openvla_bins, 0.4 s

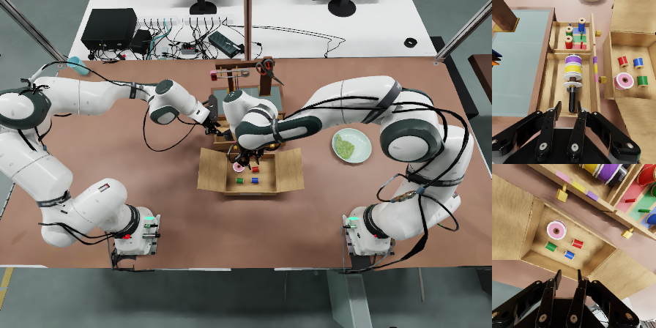R 33 3 949, 22 63 75, 85 -49 17, 40. L -138 -175 1066, 46 29 84, 7 93 -36, 38. Camera 1027, -1 -37 -93

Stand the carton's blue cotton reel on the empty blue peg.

125 138 134 127 109 75 115 128 128 128 128 128 128 110
